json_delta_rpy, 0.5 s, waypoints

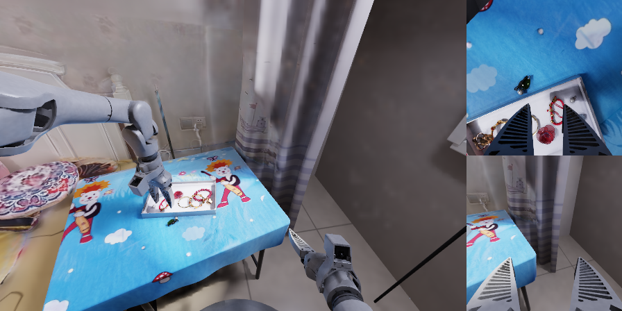R 390 -227 105, 88 -12 -47, -13 -99 0, 119. L 563 308 62, 6 1 -100, 34 94 3, 62. Base. Camera 48 27 670, 81 0 -59, 0 -100 0

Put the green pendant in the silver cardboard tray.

{"right": {"position": {"x": 0.0, "y": 0.0, "z": 0.1}, "rotation": {"roll": 0.0, "pitch": 0.1, "yaw": 0.0}}, "left": {"position": {"x": -64.0, "y": -30.3, "z": 7.9}, "rotation": {"roll": -0.6, "pitch": 3.6, "yaw": -0.5}, "grip": 0.52}}
